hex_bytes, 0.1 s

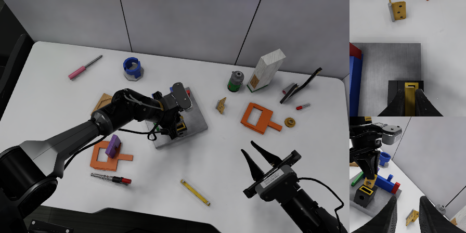R 176 603 165, -52 20 83, 73 -40 55, 21. L 10 733 296, 46 87 19, 38 0 -93, 10. Camera 870, 0 92 38, 100 0 0

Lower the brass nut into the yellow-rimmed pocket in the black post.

800800800800800800CA9800800800800800800FFF
